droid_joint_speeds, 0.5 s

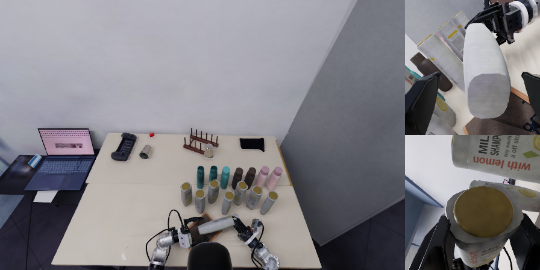R joints -6 -4 -34 -7 95 72 15, 272 -122 132, 74 63 26, 27 8 -96, 43. L joints -10 23 -4 -13 -4 -21 -62, 238 13 129, 24 -97 -1, -80 -19 -57, 77. Camera -43 44 1009, 69 -4 -72, -4 -100 2

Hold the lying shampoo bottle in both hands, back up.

[0.00, 0.00, 0.00, 0.00, 0.00, 0.00, 0.00, 0.82, -0.09, -0.11, -0.12, 0.02, 0.14, 0.07, 0.08, 0.33]
